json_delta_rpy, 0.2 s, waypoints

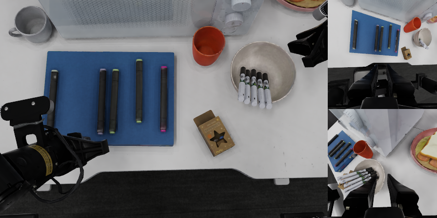R 392 -298 130, 27 54 -79, 65 -71 -26, 27. L 173 137 211, 31 -26 -92, 9 -95 30, 21. Camera 84 -9 856, 23 0 -97, -2 -100 0

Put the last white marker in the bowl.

{"right": {"position": {"x": 0.7, "y": -5.6, "z": 7.9}, "rotation": {"roll": -1.8, "pitch": -0.9, "yaw": 0.1}}, "left": {"position": {"x": -0.4, "y": 0.6, "z": -0.3}, "rotation": {"roll": 0.0, "pitch": 0.1, "yaw": 0.3}}}
